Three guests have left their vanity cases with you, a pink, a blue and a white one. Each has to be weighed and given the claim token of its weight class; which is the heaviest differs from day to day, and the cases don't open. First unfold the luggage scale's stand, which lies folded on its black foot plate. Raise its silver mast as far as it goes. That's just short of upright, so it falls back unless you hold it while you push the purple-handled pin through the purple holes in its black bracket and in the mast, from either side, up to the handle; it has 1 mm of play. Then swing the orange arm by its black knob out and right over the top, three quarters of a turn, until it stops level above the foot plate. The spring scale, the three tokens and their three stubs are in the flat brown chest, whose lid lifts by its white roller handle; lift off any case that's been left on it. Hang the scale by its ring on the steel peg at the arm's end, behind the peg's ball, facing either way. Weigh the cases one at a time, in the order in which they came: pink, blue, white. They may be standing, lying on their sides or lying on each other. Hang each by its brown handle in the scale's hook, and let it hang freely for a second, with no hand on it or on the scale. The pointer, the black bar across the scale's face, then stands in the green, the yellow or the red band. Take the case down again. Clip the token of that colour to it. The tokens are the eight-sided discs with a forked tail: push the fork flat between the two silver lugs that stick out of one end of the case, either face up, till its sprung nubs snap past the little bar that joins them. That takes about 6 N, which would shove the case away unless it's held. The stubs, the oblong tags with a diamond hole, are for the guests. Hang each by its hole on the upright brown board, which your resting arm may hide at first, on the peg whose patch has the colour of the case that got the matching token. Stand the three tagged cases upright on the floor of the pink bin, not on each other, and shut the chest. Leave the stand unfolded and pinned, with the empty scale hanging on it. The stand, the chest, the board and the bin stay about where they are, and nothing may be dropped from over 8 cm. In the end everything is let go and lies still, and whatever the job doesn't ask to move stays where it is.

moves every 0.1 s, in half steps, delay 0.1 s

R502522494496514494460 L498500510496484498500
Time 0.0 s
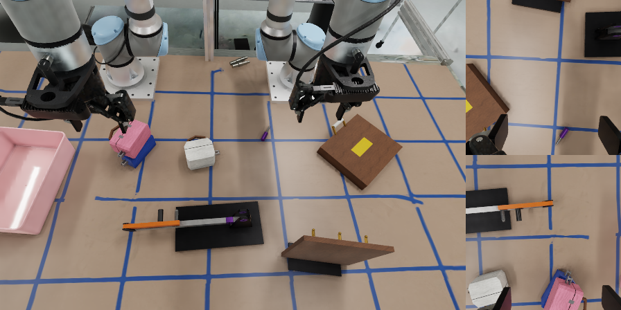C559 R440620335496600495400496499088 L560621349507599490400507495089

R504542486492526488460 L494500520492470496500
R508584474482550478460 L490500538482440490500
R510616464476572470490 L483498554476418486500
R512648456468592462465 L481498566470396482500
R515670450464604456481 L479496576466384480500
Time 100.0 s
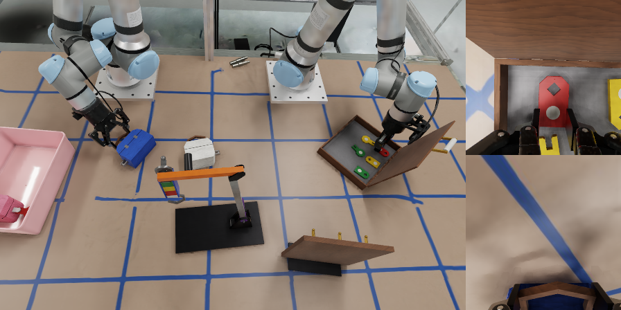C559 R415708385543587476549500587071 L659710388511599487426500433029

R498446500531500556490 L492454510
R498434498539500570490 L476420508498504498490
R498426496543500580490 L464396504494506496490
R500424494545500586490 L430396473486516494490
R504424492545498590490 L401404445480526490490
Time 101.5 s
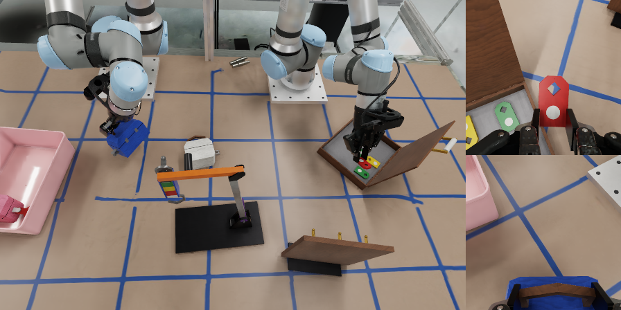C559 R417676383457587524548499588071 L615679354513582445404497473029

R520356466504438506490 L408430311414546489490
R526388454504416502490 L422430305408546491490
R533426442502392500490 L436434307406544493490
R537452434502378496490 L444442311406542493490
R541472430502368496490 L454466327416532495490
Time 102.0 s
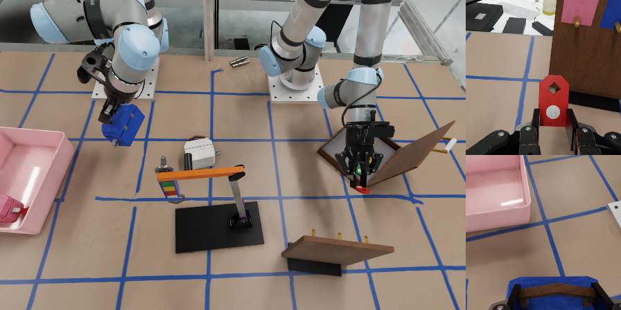C559 R421656378449585510516498599071 L602668325500550413400497498029

R543484430502362496490 L460490342426524497490
R543488428502360496490 L469510368440516499490
R545490428500358496490 L475522390452508501490
R545492428498358496490 L483522424468504502490
R545492428494358496490 L488516454480502502490
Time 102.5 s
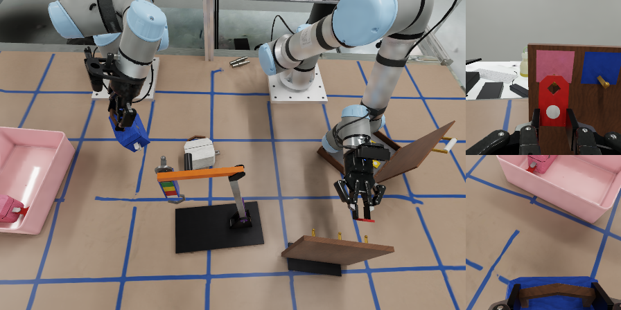C559 R427654367457587476448498585071 L597666302490515402401500510029

R545492430490360494490 L494510474490502500490
R545490430486360492490 L496506488
R545490430482362490490 L498502494
R545488432478366488490
R545488432474368486490
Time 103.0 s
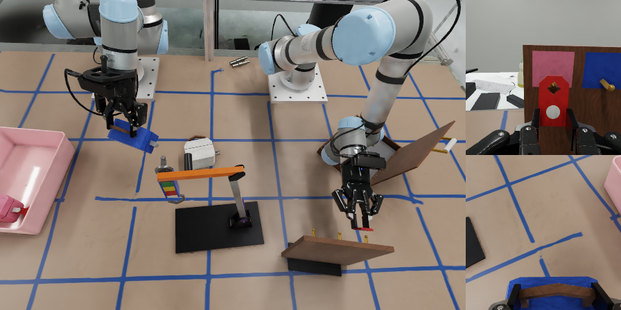C559 R434655356489587453405504530071 L596667298489509401401500511029

R545488436472372482490
R545488438468374480490
R543486438466378476490
R543488440466380474490
R541488442466380472490
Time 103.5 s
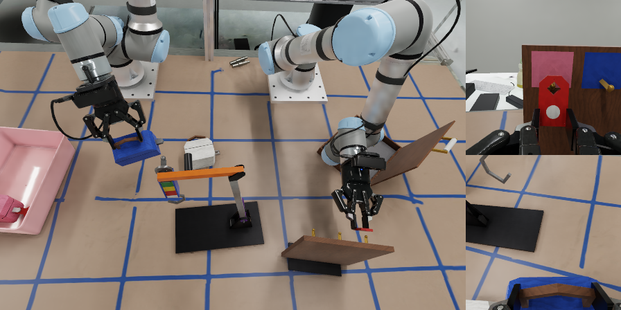C559 R441654348528581448406512469071 L596667297489509401401500511029

R539484440464382470490
R537484442464384470490
R535484444466388470490
R533486444466392470490
R533488444468394470490
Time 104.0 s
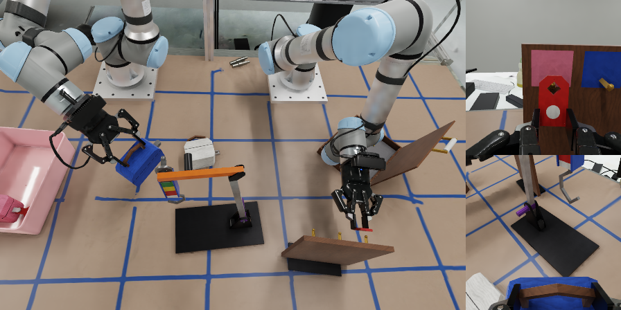C559 R448654339569566470450514415071 L596668297489509401401500511029

R535490442470396470490
R537498424472408474490
R543506406476420476490
R545518380482442482490
R548528361488462488490
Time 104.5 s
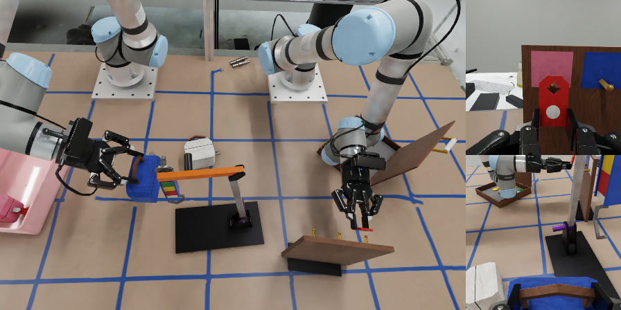C559 R454654329585553501499504400071 L596667298489509401401500511029

R543528368494478492490
R537528382496490496490
R525518418
R515510448
R508502470
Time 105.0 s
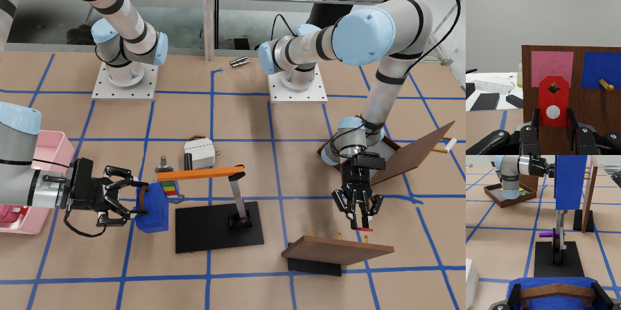C559 R460659311586550510511501401071 L596667298489509401401500511029

R504498486
R500496492
R500496496
R498496500
hold
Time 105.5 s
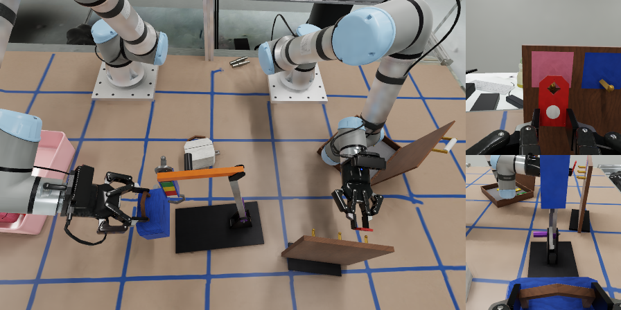C559 R460659308586550510511500401071 L596667297489509401401500511029

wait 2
R516498504500500510490 L500504496500498502490
R534498508500500520490 L500506492
R554500511498500528490 L498506492
R568500513498500532490 L496506494
R572500511498500526490 L496508488
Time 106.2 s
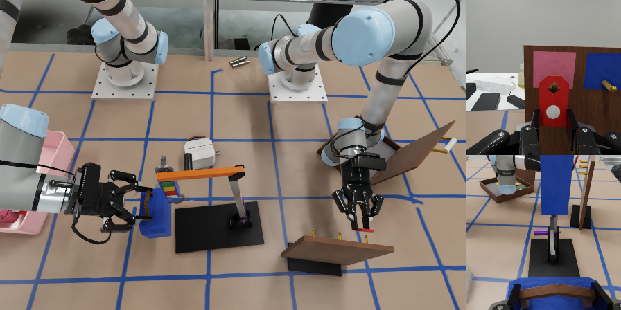C559 R463659309583555510511501401071 L596667297490509401401500510029

R572500509498500520490 L494508480
R570500509498500512490 L494510472
R568500509500500506490 L494512468
R558506507 L494512466
R548512507 L494514466
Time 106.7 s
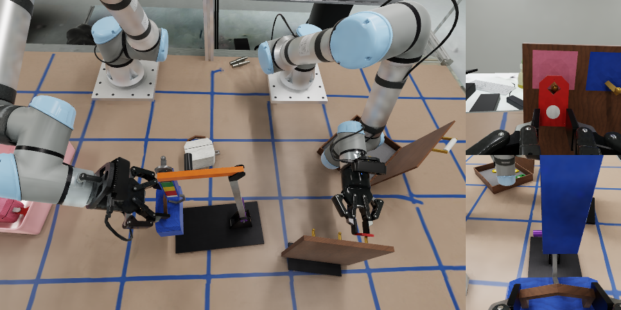C559 R474658310577563509511501401071 L596668294490508401401500510029

R534526504 L494512474
R522540502 L496508482
R512554502 L496506490
R508564502 L496504494
R504568502 L496504496
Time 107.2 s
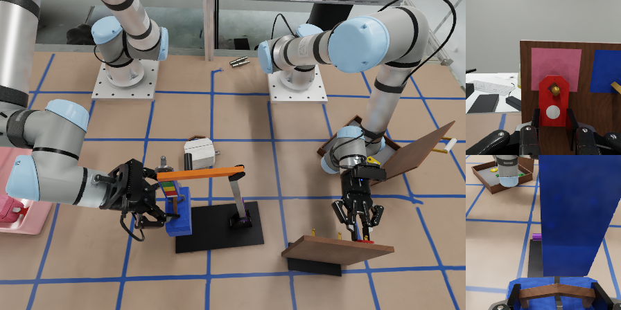C559 R478662311577563509511501401071 L596669290490508401401500510029

R504570500 L498504498
R502556500 L498504500
R502540500
R502526502500500500518
R502516502500500500518
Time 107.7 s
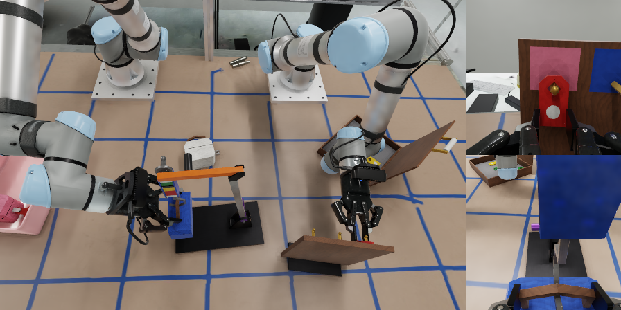C559 R479670311577563509511501401071 L595670290490509401401500510029

R502510502500500500518
R502508502500500500518
R502504500500500500517
hold
hold
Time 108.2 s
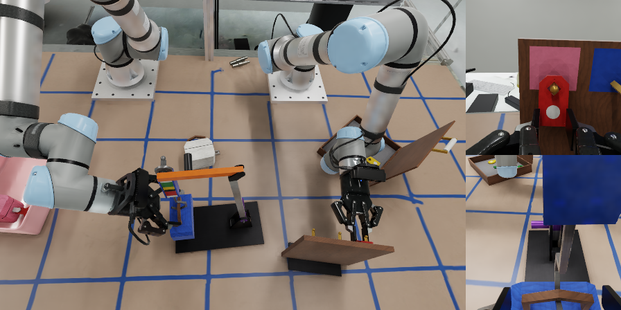C559 R479672311577563509511500401088 L595670290490509401401499510029

hold
hold
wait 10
R488490500
R478482498
R462466496
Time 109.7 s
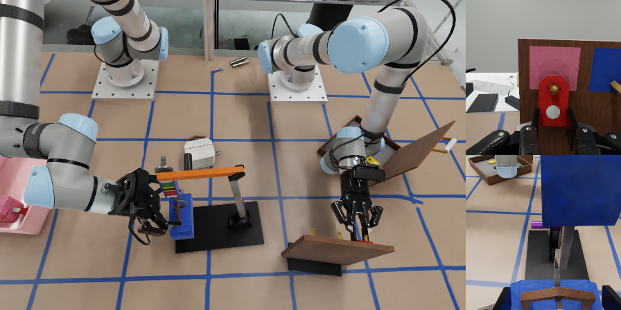C559 R479671311577563509511500401088 L595670290490509401401500510029

R450454493500500502500
R446448493
R446444493
R458458496
R472470498
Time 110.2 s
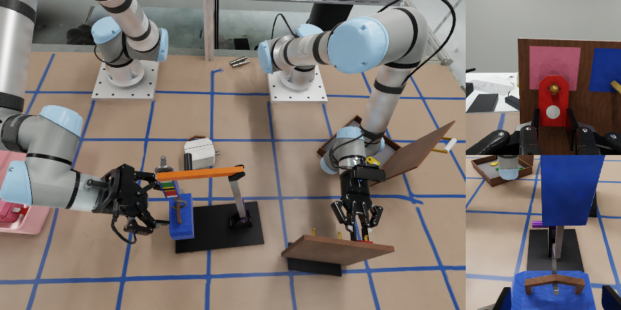C559 R472665310577563509511500401088 L595670290490509401401499510029

R484484500
R492492500
R496496500
hold
hold
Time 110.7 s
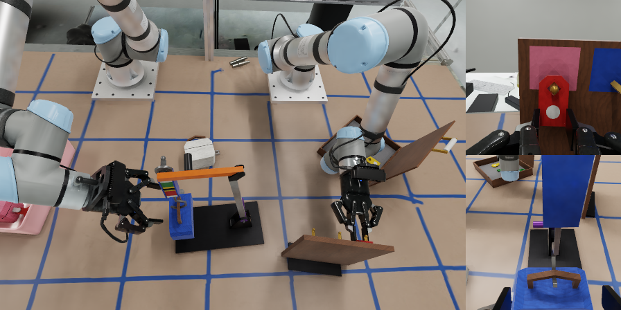C559 R469662310577564509511500401088 L595670290490509401401499510029

hold
hold
hold
R516520500502498502500 L500500498500500502517
R530540502 L500500498500500502517
R544558504504498502500 L500500498500500502517
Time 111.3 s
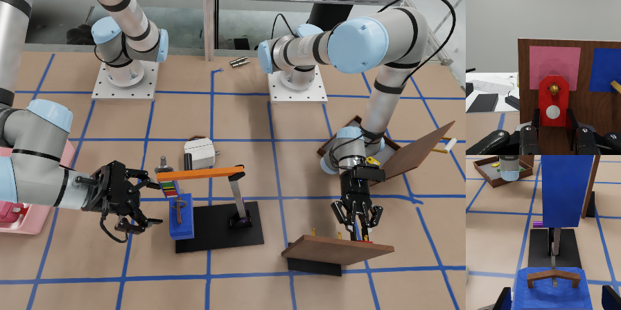C559 R470662310576564509511501401088 L595670290490509401401499510029

R554570505506498500500 L500500500500500500517
R556570509506500500500 L500500500500500500517
R556562509
R544546508 L504492522
R530530506 L506486542
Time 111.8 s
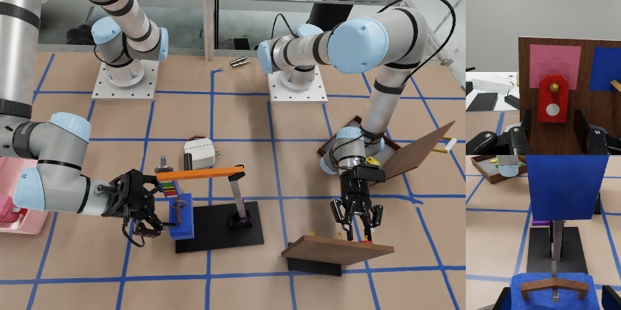C559 R477671310576564511512502401088 L595670290490509401401499510046

R518520504502500500460 L511482582508498500500
R510512504502500500460 L517480612516494500500
R504508502502500500460 L525492638536488500500
R502506502 L528506656554482503500
R502504502500500500460 L532518672570476503500
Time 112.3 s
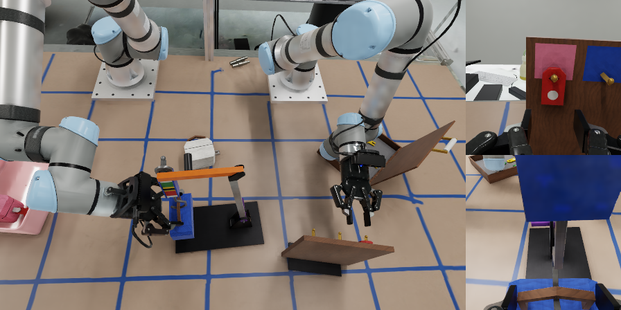C559 R480673311576564511512503401075 L597669302492516402400498508046

R500504502500500500460 L536528684582472503500
R500502502500500500460 L540536694588468505500
R500500500500500500460 L544540702590466505500
R500478500498500500490 L554544707586462509500
R500456500496500500490 L562546707582458511500
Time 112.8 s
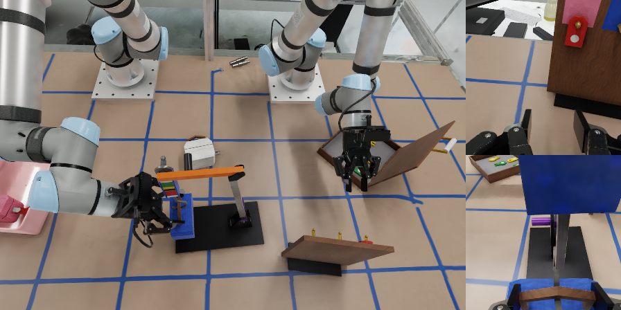C559 R480674311576564511512503401071 L603672328505554416400495491046

R500434500 L574546703572454511500
R500414500492500500490 L584546699562450511500
R500412498494500500490 L596546691550444511500
R500414498 L604546683540440512500
R500434498 L614548675530436512500
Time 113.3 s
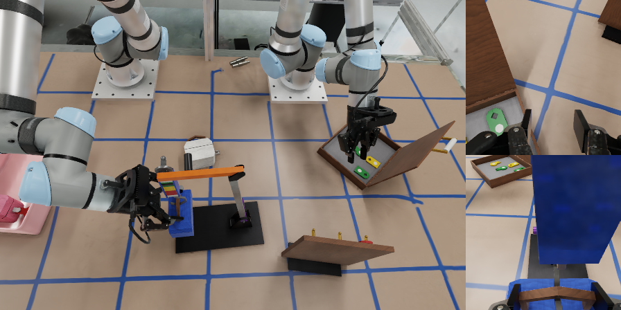C559 R480666311576564510512502401071 L615679358518581444406497466046

R500452498 L620548671524432512500
R488470496 L624548667520432510500
R474480496 L626548663518430510500
R456488494 L618550649516438508500
R444494491 L609552633512444508500
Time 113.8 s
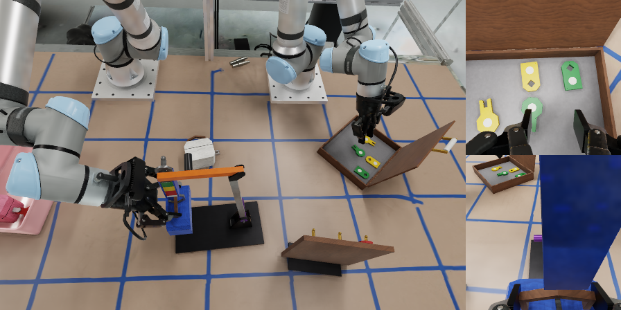C559 R479659311576564510512501401071 L633686383529588463423498436046

R426496489 L589554601508460504500
R414498489 L571558573506474504500
R416498489 L548544545504486502500
R422500489 L530532526502494500500
R444500491 L516518512
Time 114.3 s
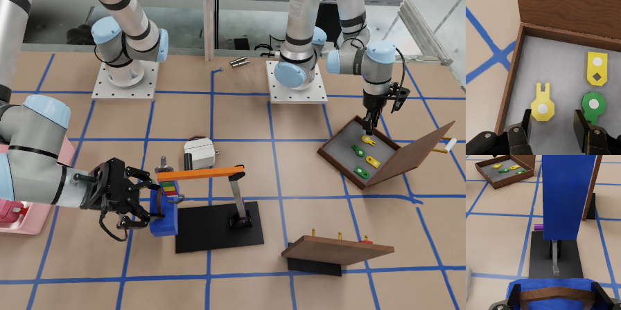C559 R468659310576564510512501401071 L646694398533591474438500422046

R462500494 L508508506
R478500496 L504504502
R488500498
R494500498
R496500498
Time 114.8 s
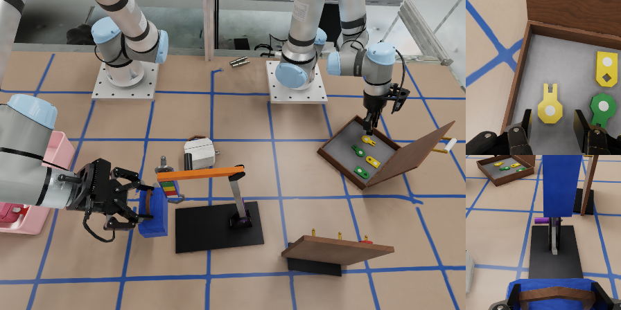C559 R463659309576564510512501401071 L648696399533591474438500421046

hold
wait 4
R498498522 L506516496
R496496544 L512530490
R491494588 L516546488
R487492624 L516556488
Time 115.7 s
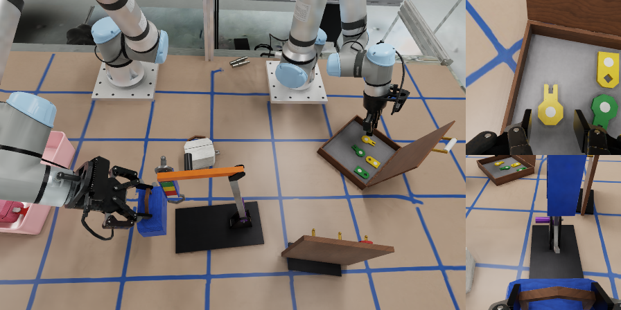C559 R462658310576564509512500401071 L648697399533591474438500421046

R492484652500512500490 L512558490
R500478670500522498490 L508558494
R518470656502544498490 L504552496
R537464636502562498490 L502544498
R551460607502576498490 L500532500
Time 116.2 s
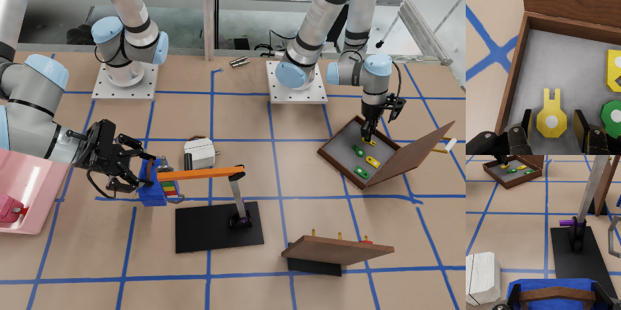C559 R461656330576564505506500400071 L650705397533591474438500421046

R559458583502584498490 L500520500
R565456569502588498490 L500512500
R567454561502590498490 L500506500
R567454557502592496490 L500502500500500500460
R567452553500592496490 L500502500500500500460
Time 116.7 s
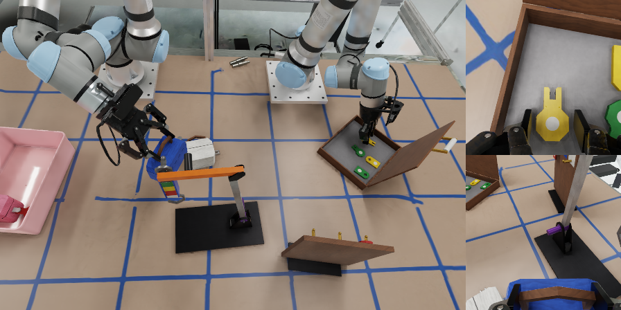C559 R469650343571565474466501406071 L650709397533591474438500421046

R563456551500584496490 L500500500500500500460
R561460549498574496490
R559470551498552496490 L500500500500500500462
R559480551498534496490 L500500500500500500467
R546488540500520498490 L500476500500500500467
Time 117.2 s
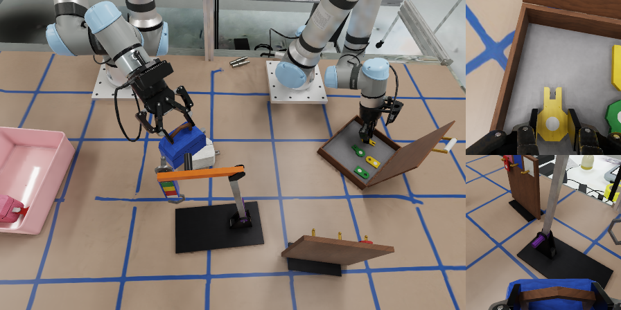C559 R480643351553565446428501430071 L650709397533591474438500421033

R530496528500510498490 L500450500500500500467
R518500516 L486414498500504500490
R508502510 L476384496500508500490
R504502506 L430382487502520502490
R502502504 L388386481504532502490
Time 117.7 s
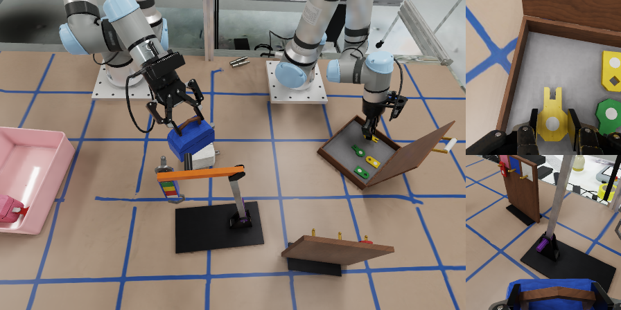C559 R484642355550564442424501435071 L649702397533591474438500422033

L348398474506544502490
L322406470506554502490
L306412468508558504490
L298414468508560504490
L294416468508562504490
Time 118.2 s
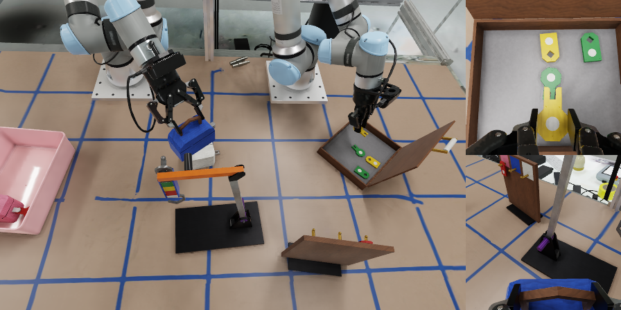C559 R484642356550564442424502435071 L630686393526592470423501436033

L292416468508562504490
L290416468508562504490
L290416468506562504490
L290418470506566502490
L288422474504568502490
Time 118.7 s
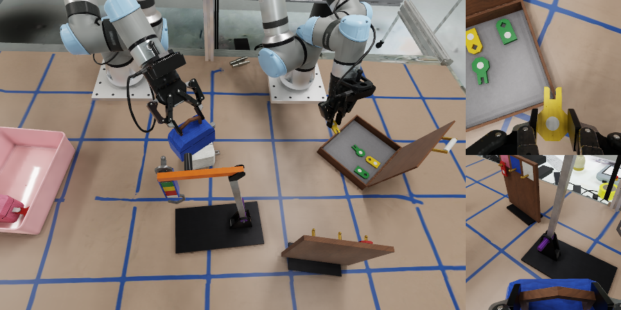C559 R484642356550564442424502435071 L596673387512594468406501467033

L286428478502574502490
L282434482500578504490
L280444488498586504490
L276450492496592504490
L274460498492598506490
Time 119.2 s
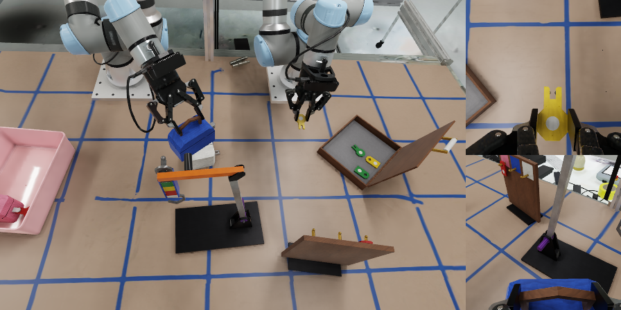C559 R484642356550564443424502435071 L564663384498594466400500505033

L272466504490604506490
L272472508488606506490
L274474510486608506490
L292480496488594506490
L310482482490578506490
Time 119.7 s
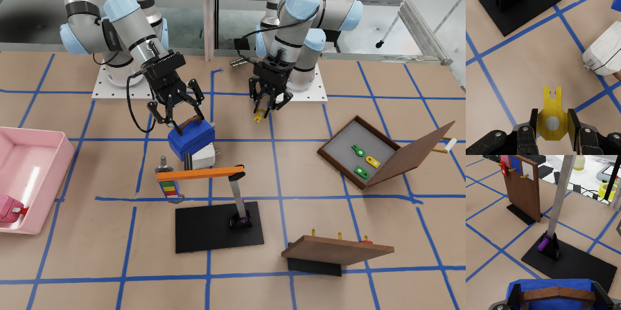C559 R484642356550564443424502435071 L530658384478592469417499555033

L346488468492552504490
L376492457494532502490
L416496465496518502490
L448496473498508500490
L472498484
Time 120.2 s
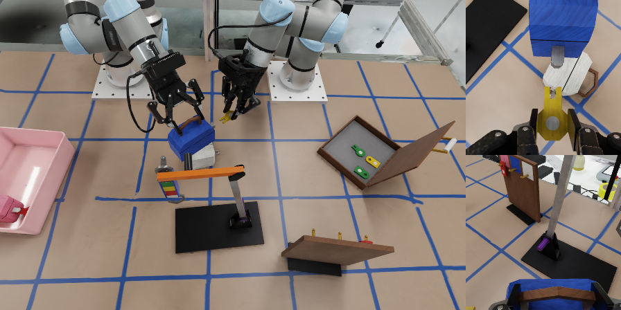C559 R484642356550564442424502435071 L508657379468591472434500576033

L486498492
L494498496
L498498498
hold
hold
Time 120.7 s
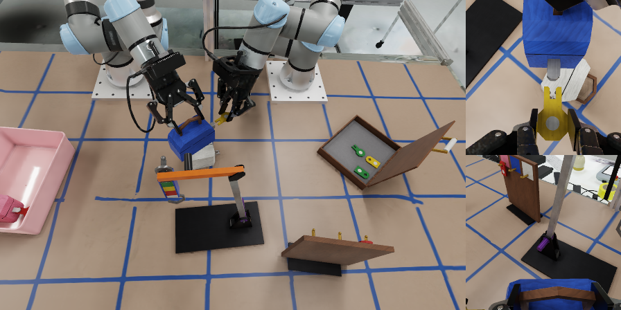C559 R484642356550564442424502435071 L506657378468591473435500576033

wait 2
L500500500502502500490
hold
L496500496
L490502492
L486502488
L482502486
L484500488
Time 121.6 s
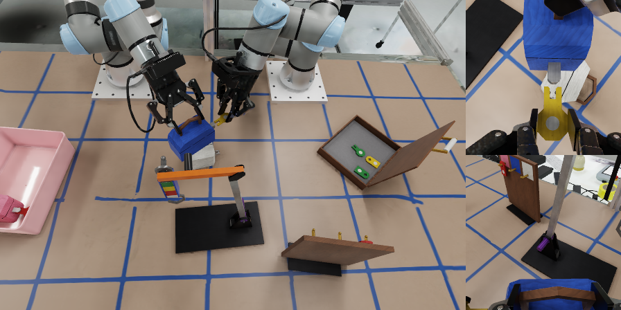C559 R484642356550564442424502435071 L505656377468591474436500577033

L488500492
L492500494
L496500498
hold
hold
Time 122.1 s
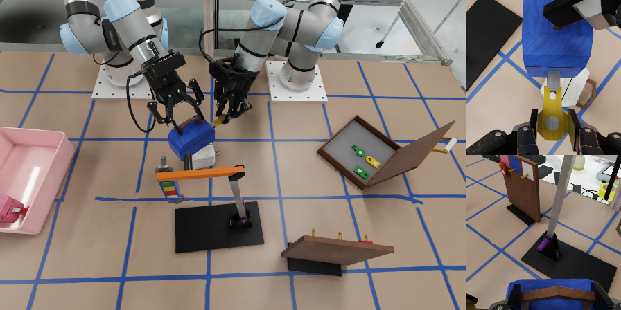C559 R484642356550564442424502435071 L503656376468591474436499577033

hold
L496500496
L492500492
L488500490
L486500488
L488500490
L492498492
L496500496
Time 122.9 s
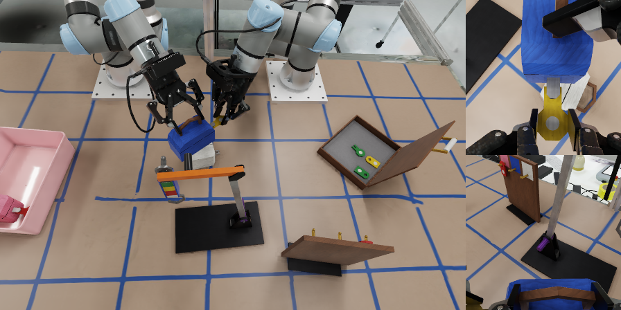C559 R484642356550564442424502435071 L502656375468591474436499577033

hold
hold
hold
L500500500500500500514
L500500500500500500513
L500500500500500500513
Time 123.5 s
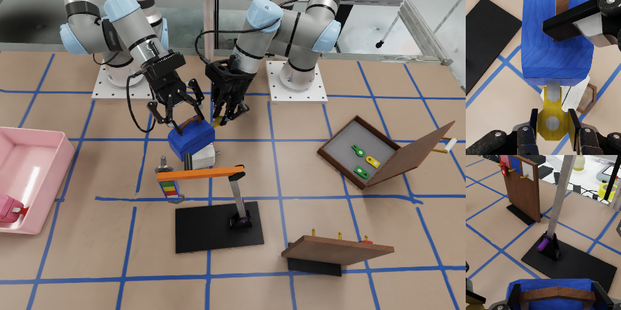C559 R484642356550564442424502435071 L501656374468591474436500577033

L500500500500500500513
L500500500500500500513
hold
hold
hold
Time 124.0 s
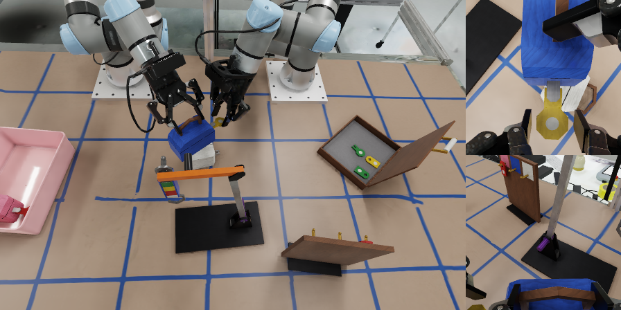C559 R484642356550564442424502435071 L501656374468591474436500577046

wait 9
R480502486 L514486512
R460502472 L530472524
R418506471500494500490 L566464537500508498500
R384512473500488500490 L596462543502514496500
R346516482500480500490 L636478539504530490500
R320520490498476500490 L666494532504544488500
R302522496498474500490 L688510526506554484500
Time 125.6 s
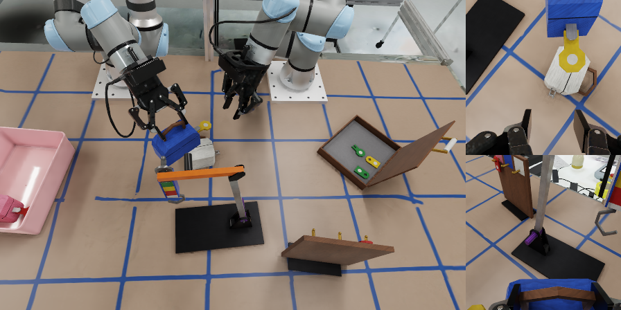C559 R471644352553565445427501432071 L512652378468592476440500580046

R294522500498472498490 L702518522506560482500
R288522502498476498490 L710524518506564482500
R286522502496478498490 L712528518506566482500
R286518498496486498490 L714532514506566482500
R284516494496494498490 L714534510504566480500
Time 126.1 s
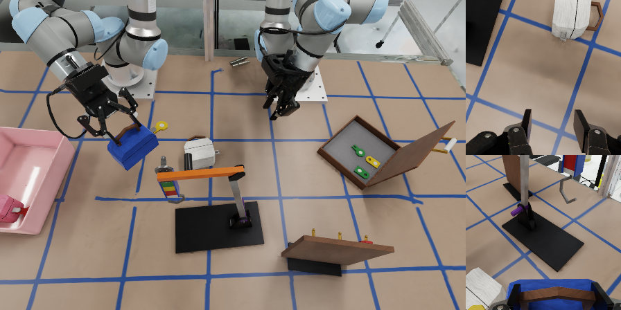C559 R440648351559565453437501422071 L542655381472595488468502595046

R284514490496504498490 L714538506502566480500
R282514488498514498490 L714542502502566478500
R282514484498526498490 L714548496500566478500
R280514480498536498490 L714552492498566478500
R280512476498548498490 L712558486496564478500
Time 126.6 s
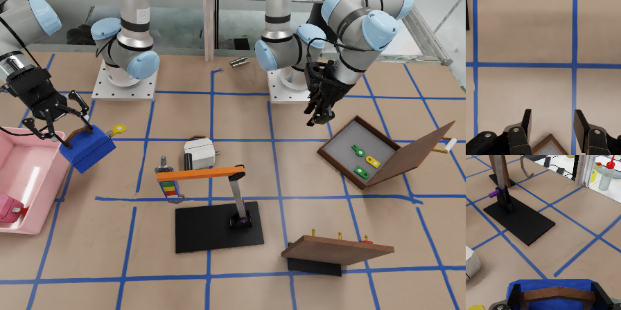C559 R408651349558564450434501425071 L574661381480598498502503600046

R278512474500558500490 L712562482494564476500
R276510470500570500490 L710568478494564476500
R276508468500578500490 L708572476492562476500
R278510466500586500490 L706574474492562476500
R278508466500590498490 L706574472492562476500
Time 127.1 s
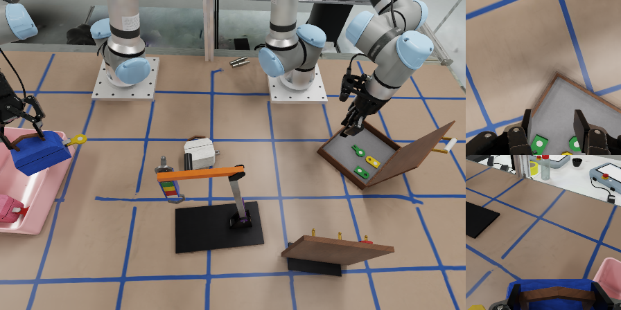C559 R374653345540564435414500448071 L606670378492600499535504593046

R282510466500590498490 L704578470492560476500
R288510468498590498490 L702580470492560476500
R322536474498576500490 L686592470494548480500
R354560478498562500490 L668602468494536486500
R402594487498542500490 L634598471496522490500
